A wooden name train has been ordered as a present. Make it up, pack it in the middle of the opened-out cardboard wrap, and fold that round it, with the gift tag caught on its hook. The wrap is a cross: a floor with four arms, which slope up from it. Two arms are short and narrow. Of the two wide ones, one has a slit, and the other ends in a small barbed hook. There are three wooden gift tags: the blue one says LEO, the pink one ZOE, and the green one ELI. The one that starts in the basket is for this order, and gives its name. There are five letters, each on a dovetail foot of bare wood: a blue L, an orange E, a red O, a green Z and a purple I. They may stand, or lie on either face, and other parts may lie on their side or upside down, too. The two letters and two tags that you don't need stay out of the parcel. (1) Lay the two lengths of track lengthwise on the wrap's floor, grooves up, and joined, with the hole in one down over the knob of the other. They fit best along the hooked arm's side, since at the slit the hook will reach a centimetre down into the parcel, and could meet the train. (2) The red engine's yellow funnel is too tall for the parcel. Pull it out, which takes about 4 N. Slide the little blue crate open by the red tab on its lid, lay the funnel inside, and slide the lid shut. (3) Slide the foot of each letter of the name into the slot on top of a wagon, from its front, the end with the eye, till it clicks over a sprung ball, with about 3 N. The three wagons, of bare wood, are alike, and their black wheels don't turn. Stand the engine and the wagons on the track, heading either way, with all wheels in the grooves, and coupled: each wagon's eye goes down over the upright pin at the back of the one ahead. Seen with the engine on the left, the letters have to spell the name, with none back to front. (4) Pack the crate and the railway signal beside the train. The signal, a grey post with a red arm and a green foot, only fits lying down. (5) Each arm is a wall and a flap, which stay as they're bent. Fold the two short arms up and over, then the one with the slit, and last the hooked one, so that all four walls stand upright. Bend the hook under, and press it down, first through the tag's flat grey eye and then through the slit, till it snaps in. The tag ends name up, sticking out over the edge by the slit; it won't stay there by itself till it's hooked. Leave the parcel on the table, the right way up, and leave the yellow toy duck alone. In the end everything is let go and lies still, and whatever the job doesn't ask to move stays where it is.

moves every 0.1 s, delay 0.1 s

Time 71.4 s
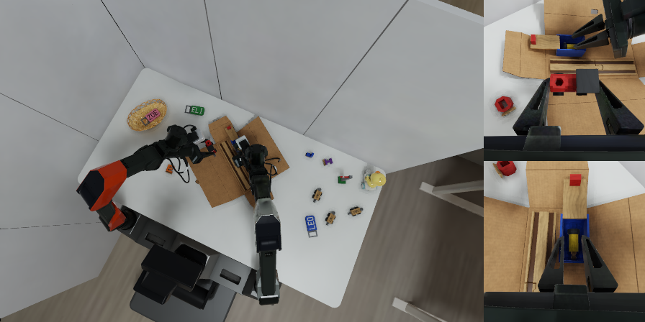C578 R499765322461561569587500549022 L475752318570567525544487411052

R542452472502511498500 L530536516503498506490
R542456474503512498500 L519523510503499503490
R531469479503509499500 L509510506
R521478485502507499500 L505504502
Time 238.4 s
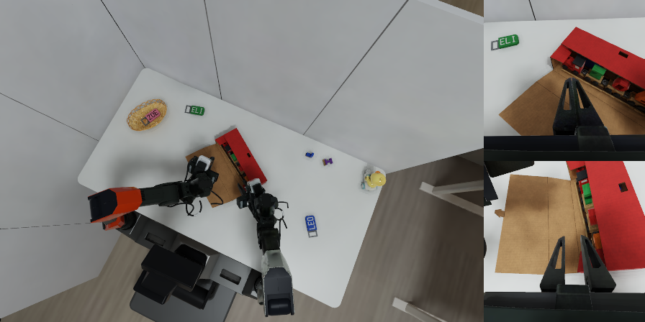C578 R495750282459549577590512541021 L469746310536556575590501456000

R422476491523493472500 L450479540494497496500
R421488490519494473500 L455480536495497495500
R429501492513494476500 L468485525497498495500
R437511493509494479500 L477486518500497496500
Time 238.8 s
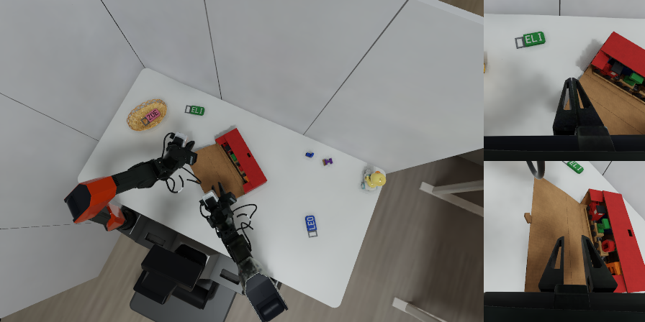C578 R474746279475544586585468541021 L454743322536563569590495457000

R457512497505496486500 L490488507502499497500
R470511498502497493500 L497488503503499497500
R486503502502499498500 L500487501503500497500
R492495503 L501487501503500497500
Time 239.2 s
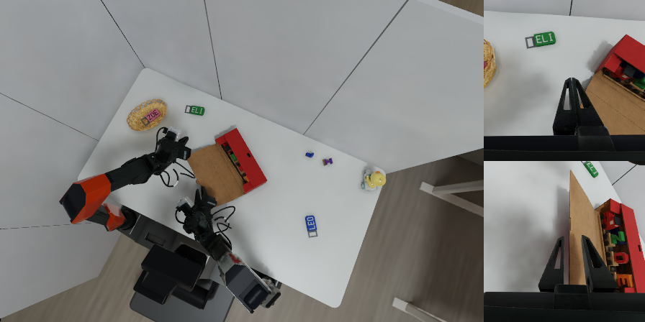C578 R461754277480545587575450543021 L450743325535564568591494459000

R496490504503500502500 L501487501502500497500
R497488504503500503500 L501487501502499497500
R497487505503500503500 L501489501502499497500
R498487505503500503500 L501494500
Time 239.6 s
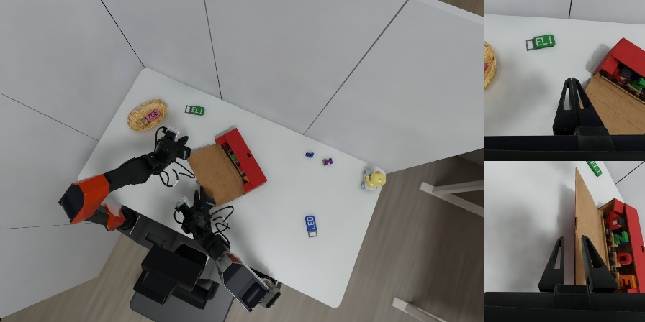C578 R460754276480546587574449544021 L450741325536563569591493459000

R499490503503500502500 L500497500
R500494502
R500497501
hold
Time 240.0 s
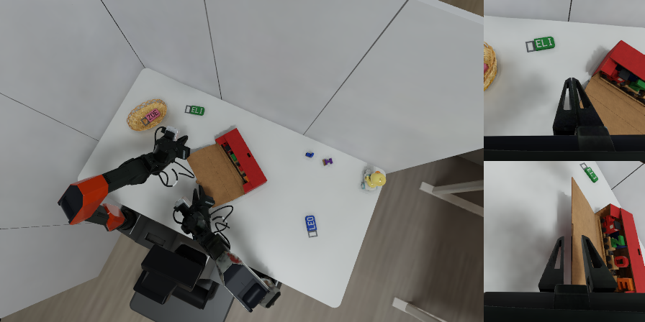C578 R459752277479543588575450543021 L450740325537562569591492459000

hold
R500503505503501495500
R499506508505501489500
R497511512503500492500
R495514514
